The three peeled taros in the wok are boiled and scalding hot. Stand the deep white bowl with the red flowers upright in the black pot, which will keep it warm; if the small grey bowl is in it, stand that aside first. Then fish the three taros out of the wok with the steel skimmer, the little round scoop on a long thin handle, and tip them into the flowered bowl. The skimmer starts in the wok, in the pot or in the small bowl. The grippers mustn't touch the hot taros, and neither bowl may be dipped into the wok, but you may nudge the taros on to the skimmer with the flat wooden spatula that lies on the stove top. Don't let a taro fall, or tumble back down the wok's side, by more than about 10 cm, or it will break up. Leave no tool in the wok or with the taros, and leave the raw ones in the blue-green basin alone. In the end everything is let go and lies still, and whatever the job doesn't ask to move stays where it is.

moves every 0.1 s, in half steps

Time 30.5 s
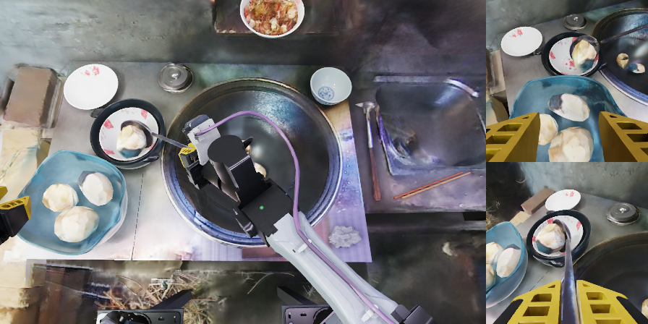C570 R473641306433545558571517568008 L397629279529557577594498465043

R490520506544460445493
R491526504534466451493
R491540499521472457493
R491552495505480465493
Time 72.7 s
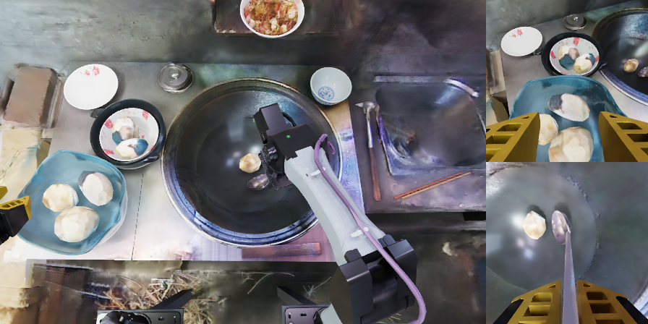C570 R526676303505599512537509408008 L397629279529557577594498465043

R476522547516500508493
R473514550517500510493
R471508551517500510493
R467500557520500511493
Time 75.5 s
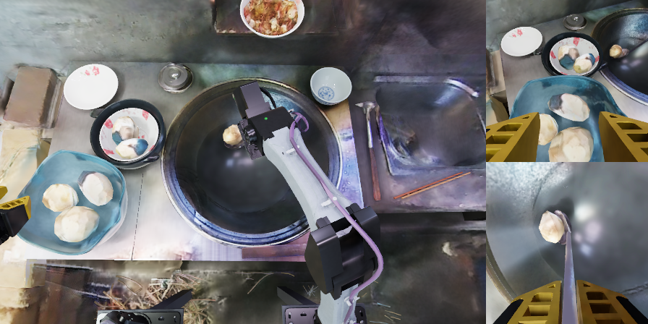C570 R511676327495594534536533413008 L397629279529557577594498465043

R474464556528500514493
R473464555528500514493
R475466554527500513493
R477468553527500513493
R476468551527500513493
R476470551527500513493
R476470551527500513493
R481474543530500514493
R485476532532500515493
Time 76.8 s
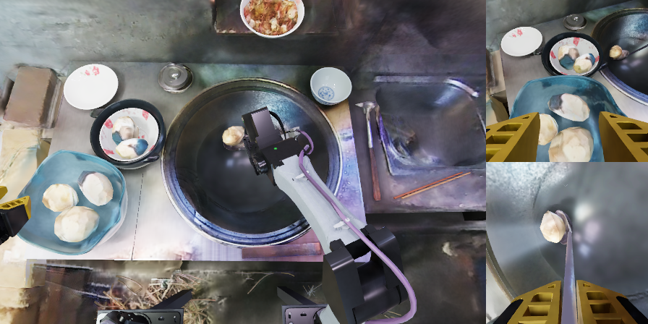C570 R514682320489588545533546418008 L397629279529557577594498465043

R517510473553500523493
R518514471550500522493
R519518468545500520493
R522524465541500520493
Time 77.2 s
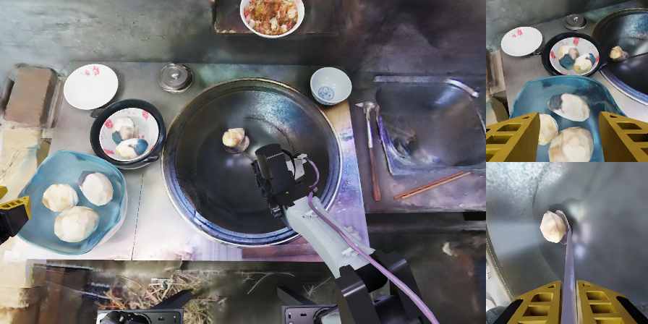C570 R517690311483579559529562427008 L397629279529557577594498465043

R521526463535500516493
R522530460530500514493
R521522467522500510493
R520516470516500506493
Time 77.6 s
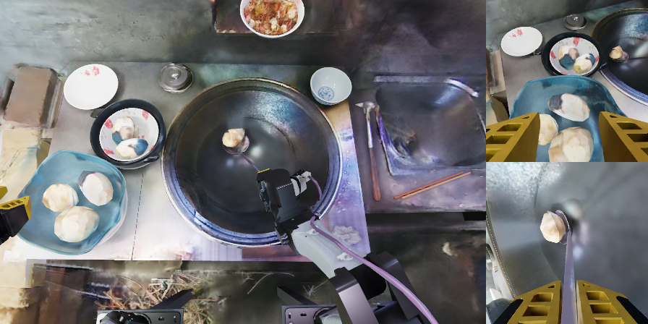C570 R519695306479569569525572435008 L397629279529557577594498465043

R518508480510500504493
R516508482
R518512480
R520518474
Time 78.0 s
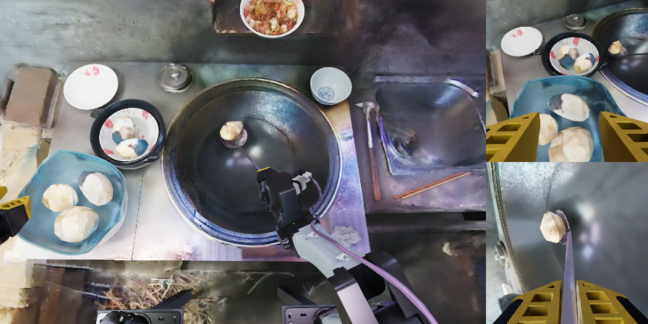C570 R519693308476564573523577441008 L397629279529557577594498465043

R520524470492500497493
R522528469491500495493
R521524472491500495493
R514512481494500496493
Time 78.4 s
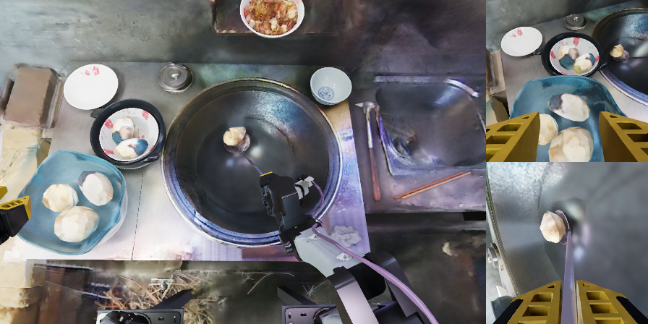C570 R521696305478566572523575438008 L397629279529557577594498465043

R505500491
R498494496
R498494496
R499496498
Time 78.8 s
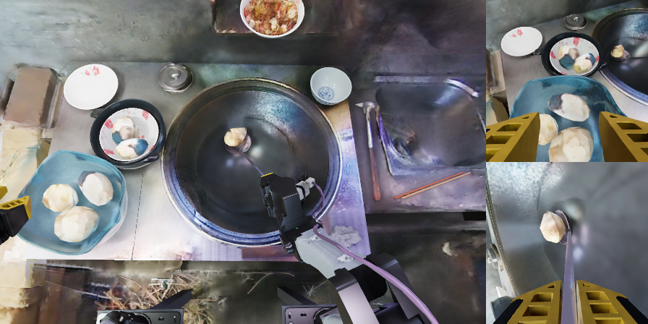C570 R521696304478566572523575438008 L397629279529557577594498465043

hold
R500504496
R500504496
hold
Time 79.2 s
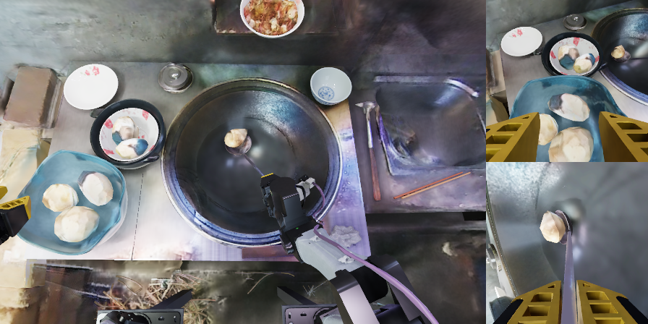C570 R522697304478567571524574437008 L397629279529557577594498465043

hold
hold
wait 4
R502492495506500504493
R504486490511500506493
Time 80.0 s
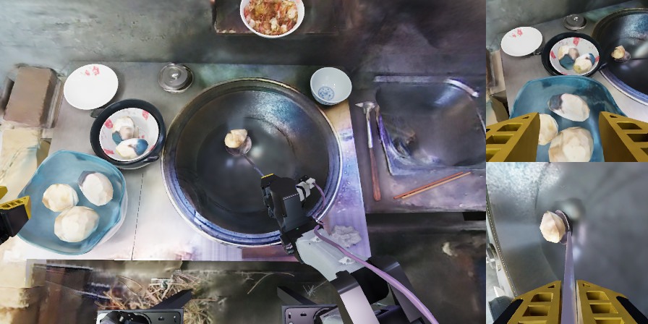C570 R522697303478567571524574437008 L397629279529557577594498465043

R506466478524498512493
R505442476537498517493
R490406487543494521493
R474374504546490522493
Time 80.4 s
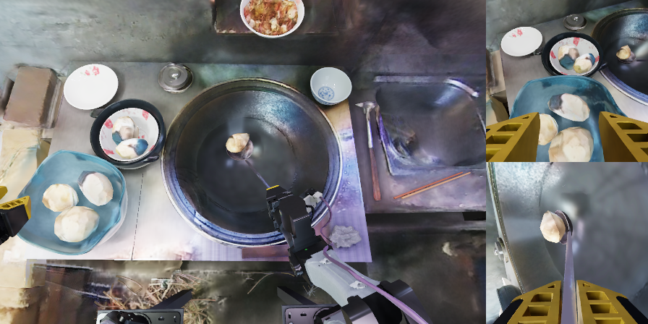C570 R524692296475560576521580444008 L397629279529557577594498465043

R453342522541486520493
R440332523533482517493
R430342520519478509493
R428356519509476505493
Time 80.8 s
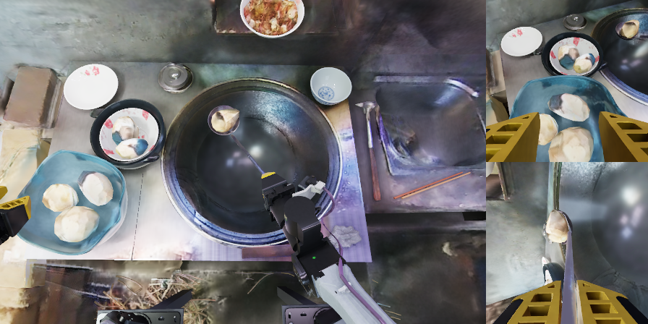C570 R516666299464541584517591463008 L397629279529557577594498465043

R427376517500476500493
R427392513495474498493
R418416517491472495493
R409430521491470495493
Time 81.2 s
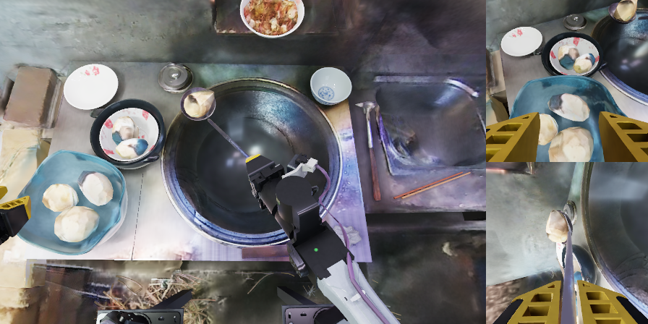C570 R506646302454540579521592466008 L397629279529557577594498465043

R394462531492466492493
R385492537491462489493
R391516539498458479493
R401522537507456471493
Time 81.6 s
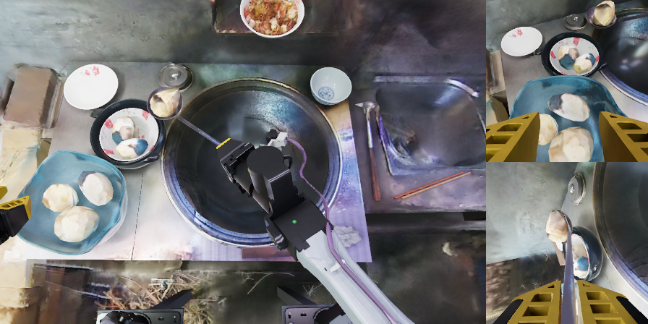C570 R492643307444544570530590468008 L397629279529557577594498465043

R424514536524454460493
R443504535540450455493
R463490531552450452493
R474482530559452454493
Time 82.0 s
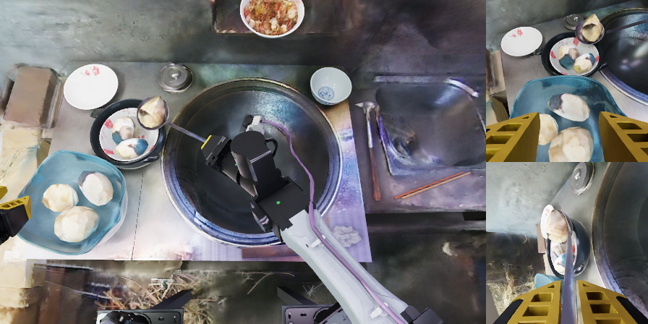C570 R484646311440549563558581492008 L397629279529557577594498465043

R479476528559452456493
R483472531558456458493
R484470535555458462493
R483468533554462464493
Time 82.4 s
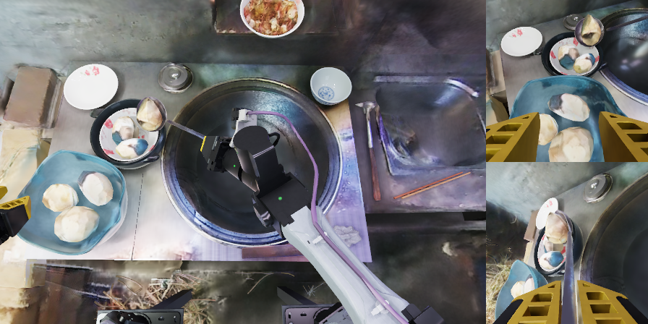C570 R484644312437547562572565524008 L397629279529557577594498465043

R482470529551462466493
R482474529547464467493
R481474527547462467493
R480476526546462465493
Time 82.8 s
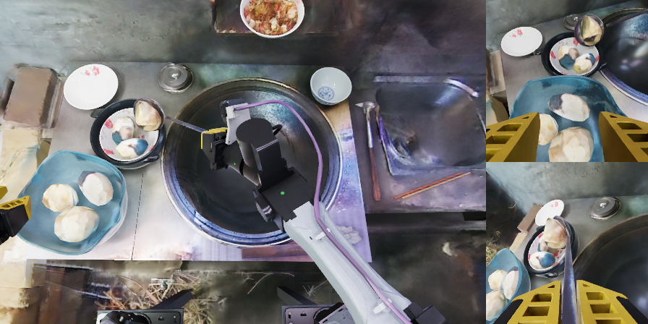C570 R484639315435544562576543549008 L397629279529557577594498465043

R481480521547460463493
R481482521550458459493
R477486518552456459493
R475494513551454455493
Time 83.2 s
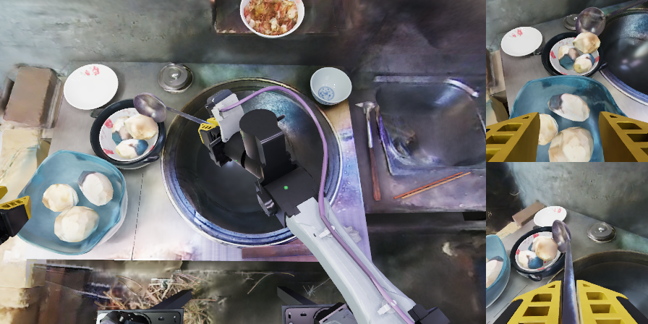C570 R483632317433539563571511569008 L397629279529557577594498465043

R477510507538460460493
R479522507527466465493
R483538507511478474493
R489550509499486481493
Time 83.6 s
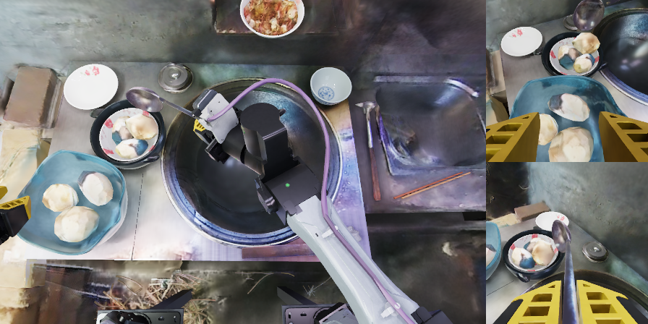C570 R481627317429535561561487578008 L397629279529557577594498465043

R491556510490492487493
R491556510486494488493
R493554509485496491493
R493554509484496492493
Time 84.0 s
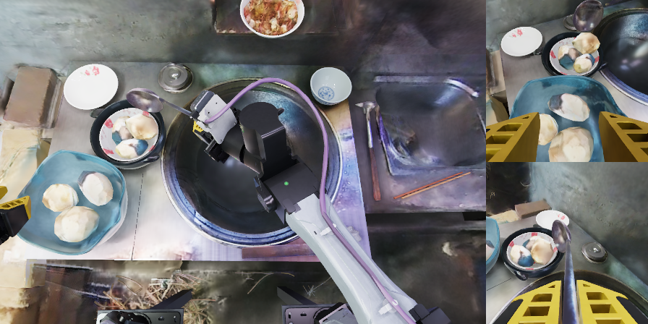C570 R480629317428536560559485580008 L397629279529557577594498465043

R495548509484498494493
R499534503489498494493
R500512500495500498493
hold
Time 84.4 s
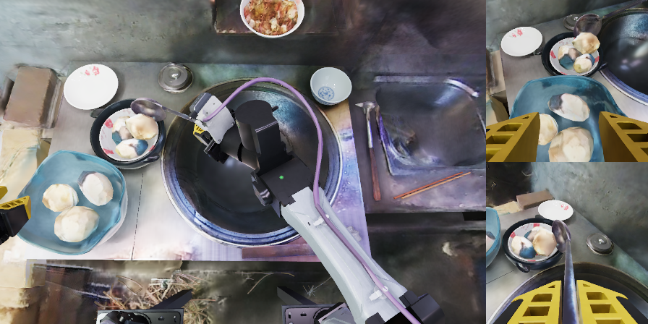C570 R480634318429541557558488581008 L397629279529557577594498465043

hold
hold
R502496506
R504490509
R512478519497502503493
